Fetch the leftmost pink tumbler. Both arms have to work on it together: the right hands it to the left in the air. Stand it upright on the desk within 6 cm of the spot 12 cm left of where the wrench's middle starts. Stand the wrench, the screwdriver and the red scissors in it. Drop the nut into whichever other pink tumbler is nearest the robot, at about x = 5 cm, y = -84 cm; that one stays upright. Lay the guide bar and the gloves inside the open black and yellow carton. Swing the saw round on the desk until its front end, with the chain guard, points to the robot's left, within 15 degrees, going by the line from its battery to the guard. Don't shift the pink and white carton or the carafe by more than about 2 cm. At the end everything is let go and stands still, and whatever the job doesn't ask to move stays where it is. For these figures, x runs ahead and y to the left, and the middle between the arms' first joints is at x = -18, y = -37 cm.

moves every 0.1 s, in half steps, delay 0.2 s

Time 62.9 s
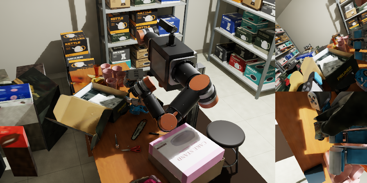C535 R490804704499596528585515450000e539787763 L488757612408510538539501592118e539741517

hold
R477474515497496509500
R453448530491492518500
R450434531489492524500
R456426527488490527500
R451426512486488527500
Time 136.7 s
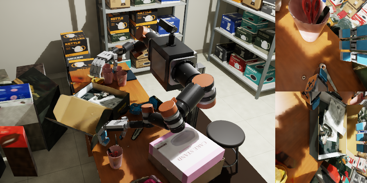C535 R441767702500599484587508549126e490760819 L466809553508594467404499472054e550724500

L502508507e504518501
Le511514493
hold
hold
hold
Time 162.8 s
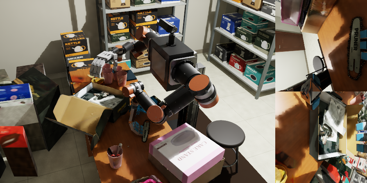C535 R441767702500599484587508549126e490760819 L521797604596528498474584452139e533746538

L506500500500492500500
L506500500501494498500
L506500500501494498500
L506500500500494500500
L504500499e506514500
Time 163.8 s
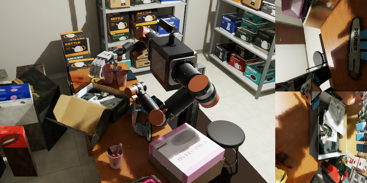C535 R441767702500599484587508549126e490760819 L525797604596527509481584450139e535750537

L506500500500496500500
L506500502500494500500
L504500499
L504500499500496500500
L504500501500494500500
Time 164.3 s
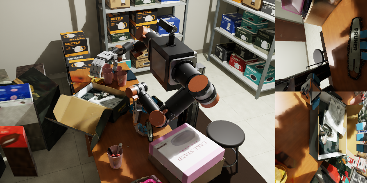C535 R441767702500599484587508549126e490760819 L526797605595526514484585449139e536750536

hold
hold
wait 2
L512502502499490502500
L524502504499480504500
L521502501499486502500
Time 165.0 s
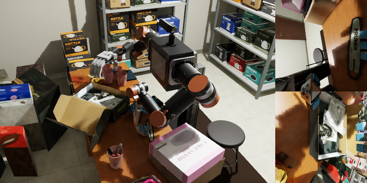C535 R441767702500599484587508549126e490760819 L527797605595527519486585449139e536751535

L520502503499486502500
L525502507499478504500e502496488
L519502505499486504500e498488487
L518502502497486501500
L523502508499478502500
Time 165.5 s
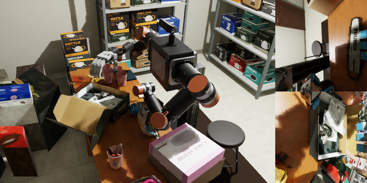C535 R441767702500599484587508549126e490760819 L533798607589529535493584446139e538753533

L517502506499486502500
L516500510500486500500e490478492
L519500513500480500500e486472493
L516500504497488501500
L514498507501486498500
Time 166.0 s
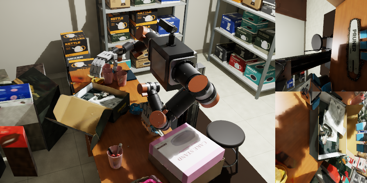C535 R441767702500599484587508549126e490760819 L538798609581530551503584445139e538751532

L514498509503480497500
L512500509503486499500e492478493
L512500507501486498500e488472491
L511500504501484496500
L511500506503486497500
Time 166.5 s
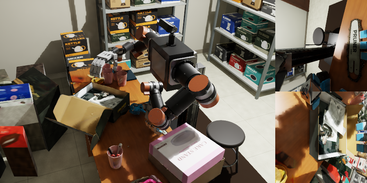C535 R441767702500599484587508549126e490760819 L541798611572529563512584448139e537749531

L506500502501492498500e491478495
L506498500501494498500
L506498507503486497500
L506500507503488497500
L505498504503492499500
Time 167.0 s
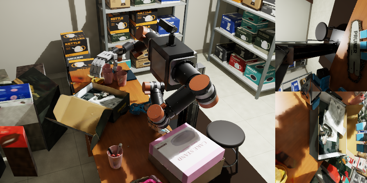C535 R441767702500599484587508549126e490760819 L543797613564525573521585452139e535744530

L506498502503490499500
L506500502503490499500
L504500501501494498500e497488497
L504500501501494498500e498492499
L505500504503492499500
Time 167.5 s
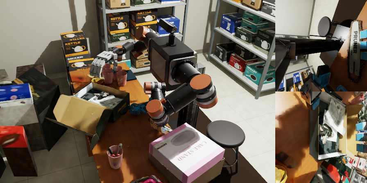C535 R441767702500599484587508549126e490760819 L545797614557522579527586457139e533738528

L504500501503494499500
L502500501
L502500501500496500500
L503500503501492498500
L503500503501494498500
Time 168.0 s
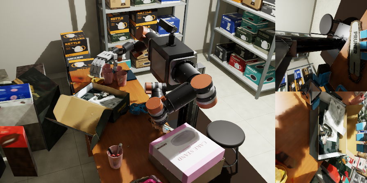C535 R441767702500599484587508549126e490760819 L545797615552520583531586460139e532735528

L505498504503494499500
L504498501503494499500
L502500501500494500500
L503500503500494500500
L504500501503496499500
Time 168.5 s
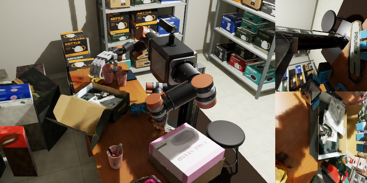C535 R441767702500599484587508549126e490760819 L546797616547518587535587464139e531730528

hold
hold
hold
hold
hold
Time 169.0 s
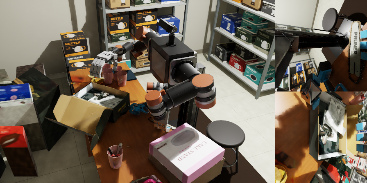C535 R441767702500599484587508549126e490760819 L547797616545516588536587466139e530727528

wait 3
L501500503
L503500503
L501500503503500499500
L501500503e504512495
L503500503
L502500505503500499500
Le504512495
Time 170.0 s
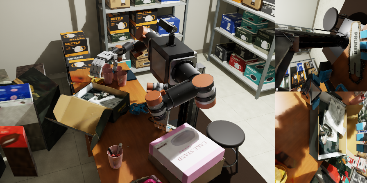C535 R441767702500599484587508549126e490760819 L547797617545515588536587467139e530728528

hold
hold
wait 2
L499494497
L498488495
L489484483495492492500
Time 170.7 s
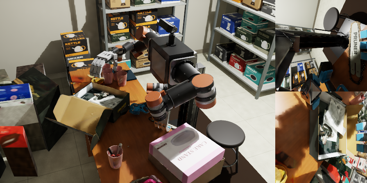C535 R441767702500599484587508549126e490760819 L547796617545514588537587468139e531728528

L484478473490484481500
L494496487486478474496e504540508
L505516504482472468500e499564532
L510522512483470464494
L509524510483472464500
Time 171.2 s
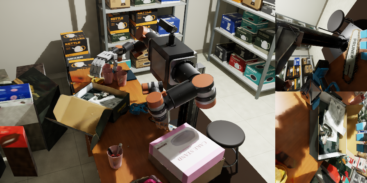C535 R441767702500599484587508549126e490760819 L546794613534516593555576466138e531729528

L509524510483472466500e508560537
L510524508481472465500e513566539
L514518509483472466492
L513516505480472467492
L514512497476472468500
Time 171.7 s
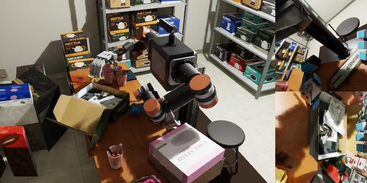C535 R441767702500599484587508549126e490760819 L548801615514525596585547475128e532743538

L514508492475472470500
L517500487472474471491
L520492480470476472491
L522482468467480475495
L523474460463482478495e490484503
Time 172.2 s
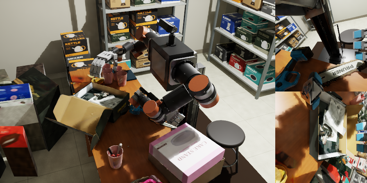C535 R441767702500599484587508549126e490760819 L552803612499548588599515493115e533749545

L526480465464478483491e492482499
L522490468462476488500
L523502483462474493496
L522514493463472495500
L521524501467470498500
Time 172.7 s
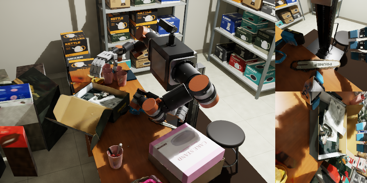C535 R441767702500599484587508549126e490760819 L559799603491577563599499515098e533748546

L521532508465468502500
L519536511467468503500
L518542515469468504500
L517544517467468503500
L517544517468468501500
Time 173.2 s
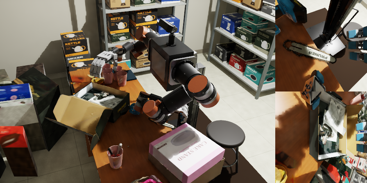C535 R441767702500599484587508549126e490760819 L564807604476593527589511544093e535754549

L514548514476474502500
L511550510482480502500
L507528505490490498500e517524511
L504506501e511514506
hold
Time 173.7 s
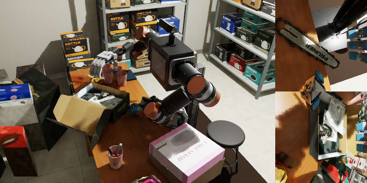C535 R441767702500599484587508549126e490760819 L567819607471596497576525560093e539759553

hold
hold
L500510500
L502522501
L504524501
L504524501
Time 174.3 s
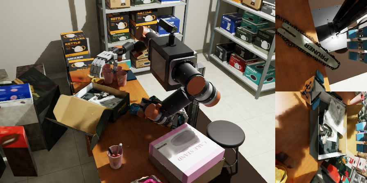C535 R441767702500599484587508549126e490760819 L568821608472596496576525561093e540761554

L500520500500500500484
L496514499500500500484e513514505
L498508499e511514504
hold
hold
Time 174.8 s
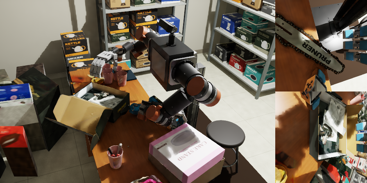C535 R441767702500599484587508549126e490760819 L567826608471596496576525560074e542764555

hold
hold
L500502500
hold
hold
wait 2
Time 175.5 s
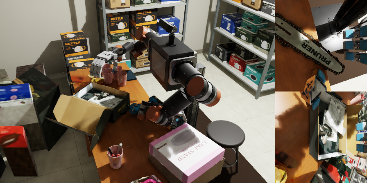C535 R441767702500599484587508549126e490760819 L568827608472596496576525561075e543764555

L500502500
L500504500
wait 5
L500504500
hold
hold
hold
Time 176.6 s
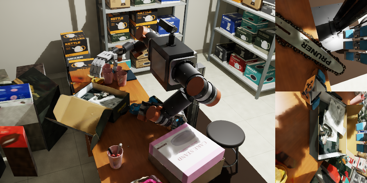C535 R441767702500599484587508549126e490760819 L568828608472596496576525561075e543765555

hold
hold
L500502500
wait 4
L500502500
L500504500
hold
hold
hold
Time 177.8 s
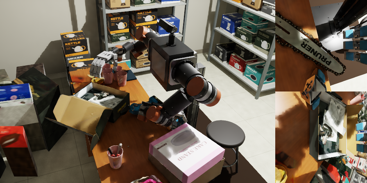C535 R441767702500599484587508549126e490760819 L568828608472596496575525561075e543765556

hold
L498500499500502500487
L494498498500502500487
L494498498502500501487
L496500499502500501488
L496502499
hold
